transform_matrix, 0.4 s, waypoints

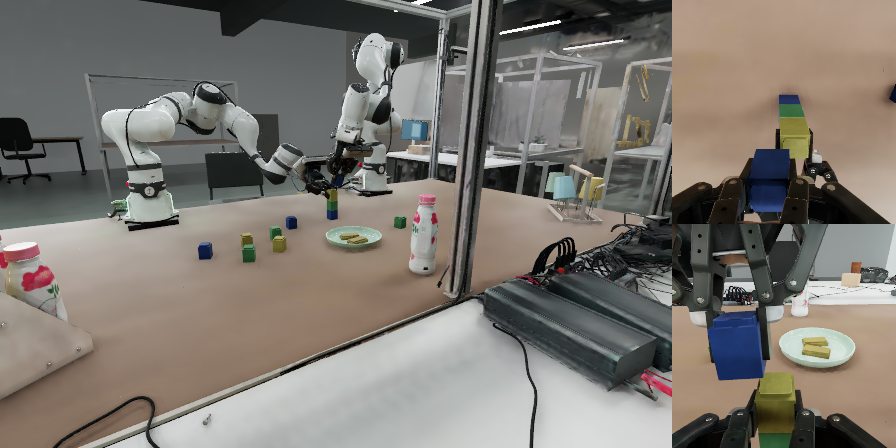R 297 82 96, 95 1 -30, 1 -100 0, 32. L 303 106 154, -31 -6 -95, 5 -100 5, 32. Camera 1441 -610 386, -81 51 -29, 53 85 0
right matrix: 0.301 0.008 0.954 0.297 0.007 -1.000 0.006 0.082 0.954 0.005 -0.301 0.096; gripper: 0.032
left matrix: 0.951 0.050 -0.306 0.303 0.033 -0.998 -0.061 0.106 -0.308 0.048 -0.950 0.154; gripper: 0.032

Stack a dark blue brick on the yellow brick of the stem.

right matrix: 0.300 0.009 0.954 0.297 0.006 -1.000 0.007 0.082 0.954 0.004 -0.300 0.092; gripper: 0.000
left matrix: 0.952 0.024 -0.305 0.309 -0.006 -0.995 -0.098 0.089 -0.306 0.095 -0.947 0.150; gripper: 0.000
